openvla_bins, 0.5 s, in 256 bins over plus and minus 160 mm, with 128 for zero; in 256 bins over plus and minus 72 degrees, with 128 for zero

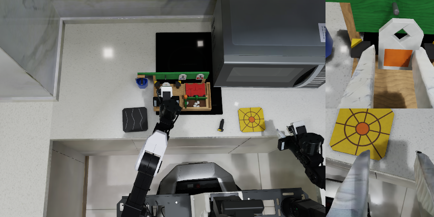R 480 86 1194, -18 -55 82, 97 -22 7, 40. L 15 -84 1296, 0 -78 62, 100 0 0, 31. Camera 1336, 0 -28 -96

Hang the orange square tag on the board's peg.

128 128 128 128 128 128 103 127 122 135 128 128 128 0
